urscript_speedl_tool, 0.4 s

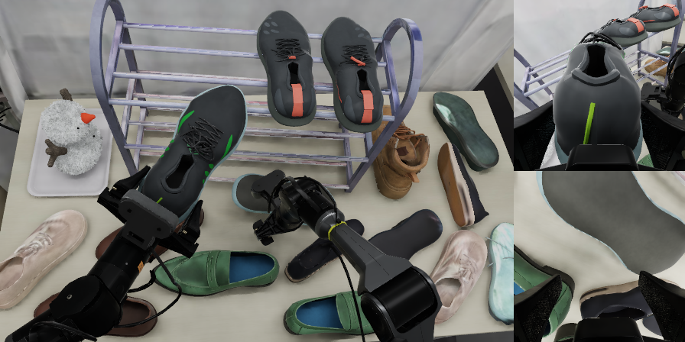R 143 939 329, 1 99 14, 85 -8 52, 99. L -85 652 276, 35 31 88, 85 29 -44, 94. Camera 1046, 8 90 44, 100 -9 0

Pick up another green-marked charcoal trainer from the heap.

speedl(in_tool([0.022, 0.013, 0.004, -0.14, -0.03, -0.57]), a=5) # right
rq_move(0) # right
speedl(in_tool([0.000, 0.000, 0.000, 0.00, 0.00, 0.00]), a=5) # left
rq_move(121) # left
